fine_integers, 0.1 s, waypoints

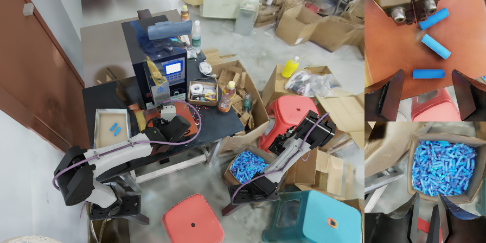R 242 -528 -120, 54 -29 -79, -64 -75 -16, 28. L 271 40 142, 79 -4 -61, -3 -100 2, 72. Camera -150 12 887, 53 -4 -85, -10 -100 -2
24246,-52801,-12028,26994,-10747,9876,2814,27061,4048,14151,27933,-327,13666,7179

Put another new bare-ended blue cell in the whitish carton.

24140,-52865,-11959,26926,-10693,9872,2854,26970,3798,12765,28276,-405,13256,7193
